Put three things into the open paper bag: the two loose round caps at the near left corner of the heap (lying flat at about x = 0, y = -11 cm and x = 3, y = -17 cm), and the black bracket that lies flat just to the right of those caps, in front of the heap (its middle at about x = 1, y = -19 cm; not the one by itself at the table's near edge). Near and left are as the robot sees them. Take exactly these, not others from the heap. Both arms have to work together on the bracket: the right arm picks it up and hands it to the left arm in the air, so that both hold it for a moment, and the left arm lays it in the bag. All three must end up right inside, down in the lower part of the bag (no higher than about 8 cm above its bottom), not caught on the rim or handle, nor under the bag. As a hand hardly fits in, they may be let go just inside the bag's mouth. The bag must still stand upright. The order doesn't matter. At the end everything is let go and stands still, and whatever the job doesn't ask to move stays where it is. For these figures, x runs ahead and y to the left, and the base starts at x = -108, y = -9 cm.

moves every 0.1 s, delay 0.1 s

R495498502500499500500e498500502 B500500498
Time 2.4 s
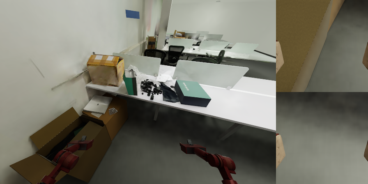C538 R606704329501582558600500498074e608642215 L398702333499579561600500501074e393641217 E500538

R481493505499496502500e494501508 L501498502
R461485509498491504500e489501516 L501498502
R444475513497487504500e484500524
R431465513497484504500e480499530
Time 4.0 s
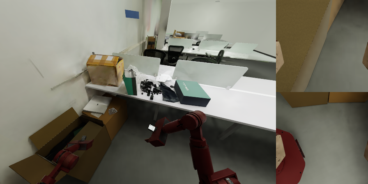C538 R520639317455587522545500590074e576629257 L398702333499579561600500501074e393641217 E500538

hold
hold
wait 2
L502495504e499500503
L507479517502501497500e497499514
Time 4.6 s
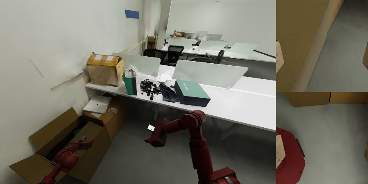C538 R520638316455587522543500590074e576628258 L398701333499579561600501501074e393641218 E500538

L516456533504503495500e494497527
L525435542505506493500e491494541
L534416545506510492500e489489550
L543401540506514493500e488483559
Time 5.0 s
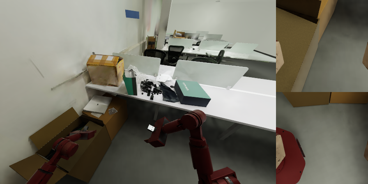C538 R520638316455587522543500590074e576628258 L407680347510576565600492494074e390639230 E500538

L549392528506519495500e487477562
L552388513507523497500e486470563
L549392494507526502500e486463560
L543403477507528507500e486458556
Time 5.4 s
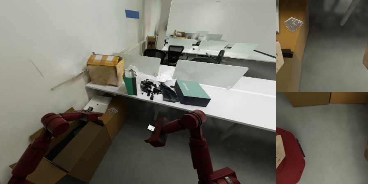C538 R520638316455587522543500590074e576628258 L428634355534569564592488463074e385628256 E500538

L534416466507527511500e487455550
L522433460507525515500e488455543
L512450460507522516500e489458534
L503465465506518516500e491464526
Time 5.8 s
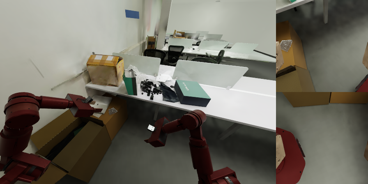C538 R520638316455587522543500590074e576628258 L441601340546570555571508430074e379611275 E500538

L498477474505513513500e494472518
L498488486503507508500e497484509
L499495495501502503500e499493504
hold
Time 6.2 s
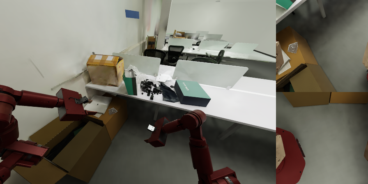C538 R520638316455587522543500590074e576628258 L441593331543574552556523420074e377601282 E500538

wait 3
B505498501
B509496501
B514495501
B517494501
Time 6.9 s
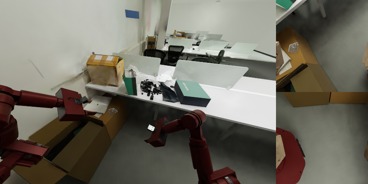C538 R520638316455587522543500590074e576628258 L441593331543574552556523420074e377601282 E500538

B518493501
B518493501
B518493501
B517493502
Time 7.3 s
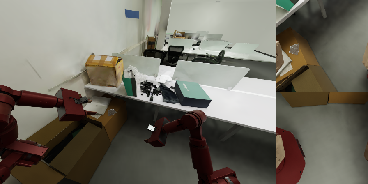C538 R520638316455587522543500590074e576628258 L441593331543574552556523420074e377601282 E500538

B517493502
B517493502
B517493502
B518493501
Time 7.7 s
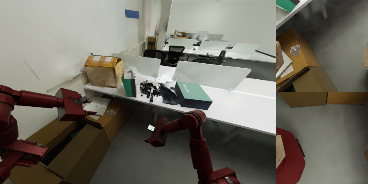C538 R520638316455587522543500590074e576628258 L441593331543574552556523420074e377601282 E500538

B518493501
B518493502
B518493502
B518493502
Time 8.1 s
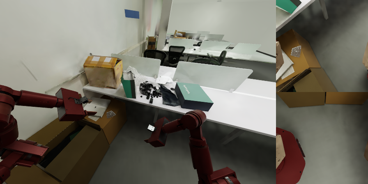C538 R520638316455587522543500590074e576628258 L441593331543574552556523420074e377601282 E500538

B517493502
B517493501
B517493501
B517493501
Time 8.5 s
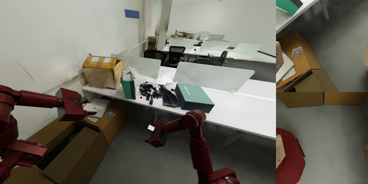C538 R520638316455587522543500590074e576628258 L441593331543574552556523420074e377601282 E500538

B518492502
B518492502
B518492502
B518493502
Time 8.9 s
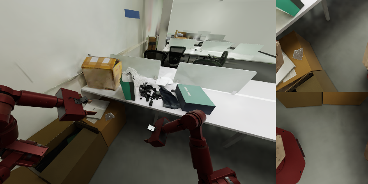C538 R520638316455587522543500590074e576628258 L441593331543574552556523420074e377601282 E500538

B518493501
B517493501
B517493501
B517493502
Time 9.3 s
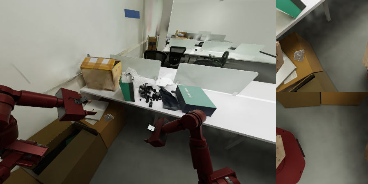C538 R520638316455587522543500590074e576628258 L441593331543574552556523420074e377601282 E500538

B518493502
B518493502
B518493502
B518493501
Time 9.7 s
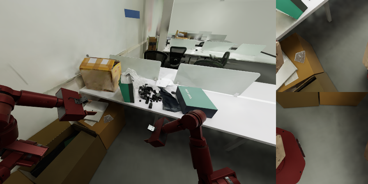C538 R520638316455587522543500590074e576628258 L441593331543574552556523420074e377601282 E500538

B517493501
B517493502
B517493502
B517493502
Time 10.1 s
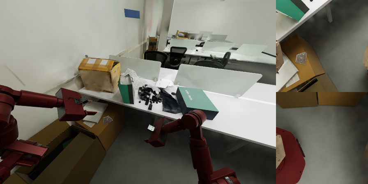C538 R520638316455587522543500590074e576628258 L441593331543574552556523420074e377601282 E500538

B518493501
B518493501
B518493502
B518493502
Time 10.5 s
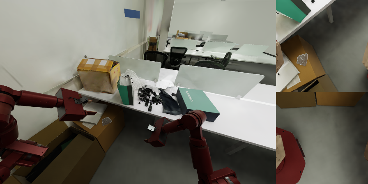C538 R520638316455587522543500590074e576628258 L441593331543574552556523420074e377601282 E500538

B517493502
B517493501
B517493501
B518493501
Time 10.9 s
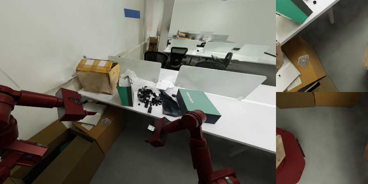C538 R520638316455587522543500590074e576628258 L441593331543574552556523420074e377601282 E500538

B518493502
B518492502
B518492502
B517492502
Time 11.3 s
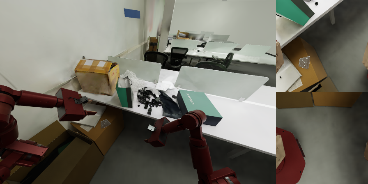C538 R520638316455587522543500590074e576628258 L441593331543574552556523420074e377601282 E500538

B517493501
B517493501
B518493501
B518493502
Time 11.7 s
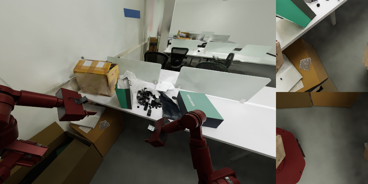C538 R520638316455587522543500590074e576628258 L441593331543574552556523420074e377601282 E500538

B518493502
B518493502
B517493502
B517493501
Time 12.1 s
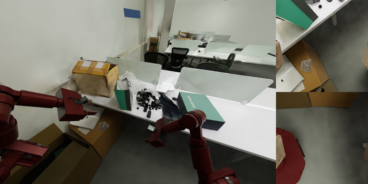C538 R520638316455587522543500590074e576628258 L441593331543574552556523420074e377601282 E500538

B517493501
B518493501
B518493502
B518493502
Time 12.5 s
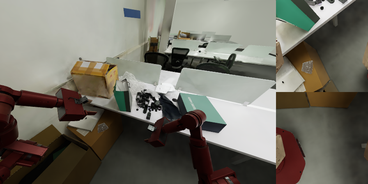C538 R520638316455587522543500590074e576628258 L441593331543574552556523420074e377601282 E500538

B518493502
B517493502
B517493501
B517493501
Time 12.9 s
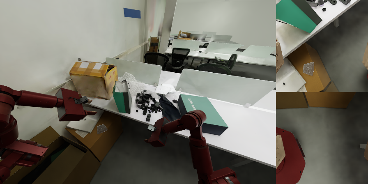C538 R520638316455587522543500590074e576628258 L441593331543574552556523420074e377601282 E500538

B517493501
B518493502
B518493502
B518493502
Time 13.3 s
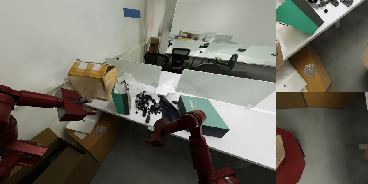C538 R520638316455587522543500590074e576628258 L441593331543574552556523420074e377601282 E500538

B518492502
B517492501
B517492501
B517493502
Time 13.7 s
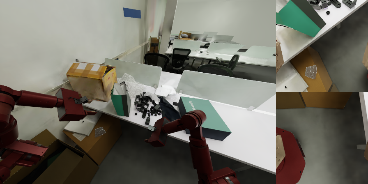C538 R520638316455587522543500590074e576628258 L441593331543574552556523420074e377601282 E500538

B518493502
B518493502
B518493502
B518493502
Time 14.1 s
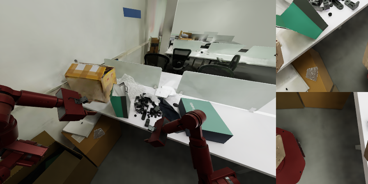C538 R520638316455587522543500590074e576628258 L441593331543574552556523420074e377601282 E500538

B517493501
B517493501
B517493502
B517493501
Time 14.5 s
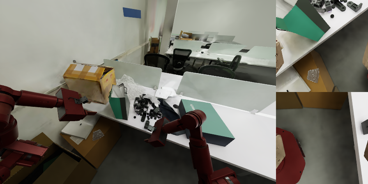C538 R520638316455587522543500590074e576628258 L441593331543574552556523420074e377601282 E500538

B518493502
B518493501
B518493502
B518493502
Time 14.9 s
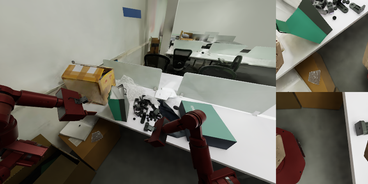C538 R520638316455587522543500590074e576628258 L441593331543574552556523420074e377601282 E500538

B517493502
B517493501
B517493501
B517493501
